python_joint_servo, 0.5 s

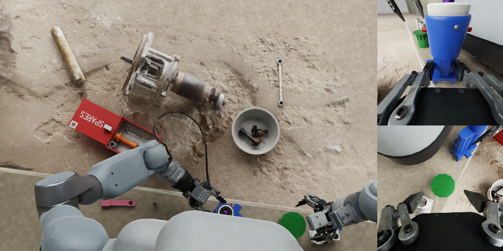R joints -66 16 -19 100 -15 18 -48, 134 -298 216, -23 39 -89, 86 50 0, 101. L joints 47 -66 40 -55 -9 -39 57, 129 -64 159, -45 -82 -35, -88 48 0, 44. Camera 100 44 1551, 21 3 -98, 14 -99 0
right.servo_j([-1.153, 0.276, -0.328, 1.747, -0.259, 0.312, -0.833])
right.gripper.move(0.101)
left.servo_j([0.812, -1.150, 0.693, -0.963, -0.152, -0.675, 0.996])
left.gripper.move(0.044)

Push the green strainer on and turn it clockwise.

right.servo_j([-1.154, 0.409, -0.366, 1.653, -0.352, 0.298, -0.812])
left.gripper.move(0.000)
